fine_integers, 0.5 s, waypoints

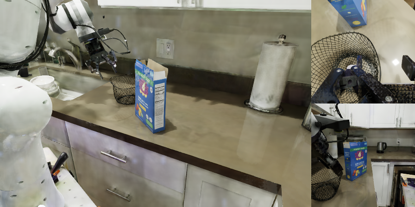R 446 301 153, 6 -61 -79, -93 25 -26, 66. Camera -29 -479 452, 63 63 -45, 71 -70 1
44639,30072,15294,15601,-22089,8039,6592

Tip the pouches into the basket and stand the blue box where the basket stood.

46829,23527,14909,15362,-16665,9862,8595
